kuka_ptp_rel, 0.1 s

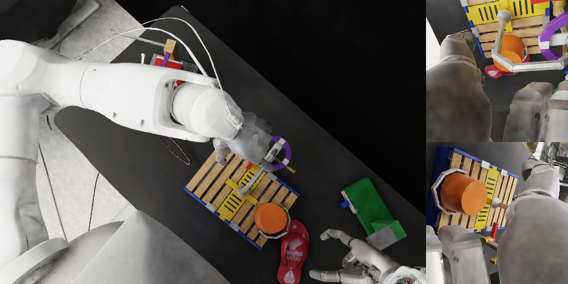R joints 114 -70 -28 101 -55 48 -8, 348 -230 242, -63 37 -69, -76 -8 65, 94, tips -57 -47 198, -57 -158 195, -19 -80 96, 0 -82 92, 20 -87 81. L joints 94 -50 6 110 -119 40 22, 390 55 299, -4 4 -100, 62 -78 -6, 80, tips -54 57 200, -54 150 199, -17 78 100, 1 80 93, 21 83 84. Camera 261 25 998, 15 14 -98, 68 -73 0

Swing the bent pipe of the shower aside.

L: PTP_REL {A1 1.91, A2 0.19, A3 -2.18, A4 -0.05, A5 1.34, A6 -0.67, A7 -0.60}
L: GRIP(82.7)
